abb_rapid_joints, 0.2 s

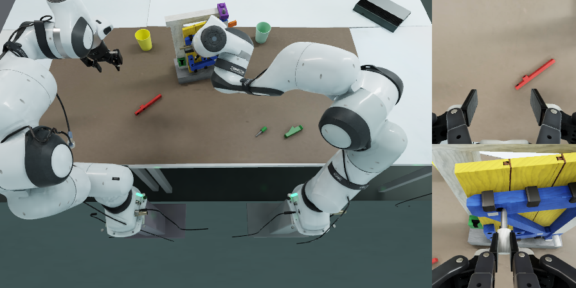R joints 49 4 -6 -113 -40 149 59, 532 68 266, 65 19 -74, 27 -96 -1, 15. L joints -8 -25 5 -134 2 117 -5, 451 425 234, 11 1 -99, 8 -100 0, 69. Camera -226 3 1034, 40 0 -92, -1 -100 0
T_ROB_R: MoveAbsJ [49.5,4.1,-5.8,-112.6,-39.6,149.5,58.7], vmax, fine, tool0;
T_ROB_R: g_MoveTo 14.7;
T_ROB_L: MoveAbsJ [-7.6,-25.0,4.6,-134.4,2.3,116.6,-4.7], vmax, fine, tool0;
T_ROB_L: g_MoveTo 69.1;

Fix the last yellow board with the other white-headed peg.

T_ROB_R: MoveAbsJ [50.2,8.2,-6.0,-107.5,-42.0,147.1,63.0], vmax, fine, tool0;
T_ROB_R: g_MoveTo 0.4;
T_ROB_L: g_MoveTo 69.4;
